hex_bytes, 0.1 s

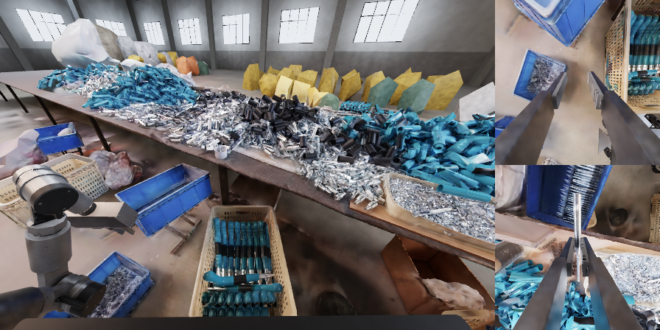R 758 284 97, 6 100 5, -94 4 33, 8. L -398 495 334, 0 96 28, 100 0 0, 28. Base. Camera 441, 0 56 83, 100 -1 0

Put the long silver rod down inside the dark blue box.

91A7659007FC820838FFF800800800800800800B32800800800
